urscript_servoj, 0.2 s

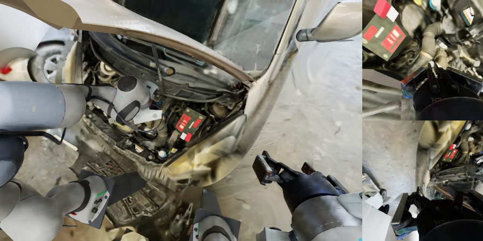R joints -3 -64 -9 -160 -3 125 -5, 345 -362 1204, 48 2 -88, 3 100 3, 88. L joints -16 28 -3 -134 5 160 -51, 468 137 776, -3 1 -100, -46 89 2, 15. Camera 305 -181 1631, 17 18 -97, 26 -96 -13
servoj([-0.0485, -1.1119, -0.1492, -2.7866, -0.0607, 2.1885, -0.0846]) # right
rq_move(1) # right
servoj([-0.2757, 0.4829, -0.0550, -2.3413, 0.0885, 2.8004, -0.8859]) # left
rq_move(212) # left

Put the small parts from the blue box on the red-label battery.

servoj([-0.4239, 0.4751, -0.0660, -2.3011, 0.1012, 2.7803, -1.0170]) # left
rq_move(255) # left
